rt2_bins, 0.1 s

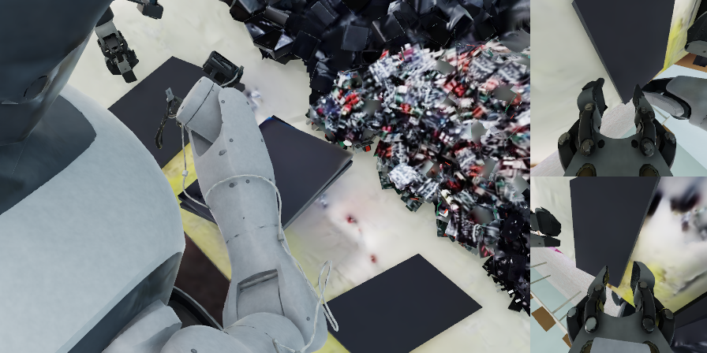R 316 197 63, 11 51 -85, 32 -83 -45, 40. L 304 380 59, -9 -54 -84, -24 -80 54, 45. Camera 37 -287 987, 30 30 -91, 71 -70 0

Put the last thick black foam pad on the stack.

0 128 129 122 128 128 128 162 129 128 123 128 129 128 173
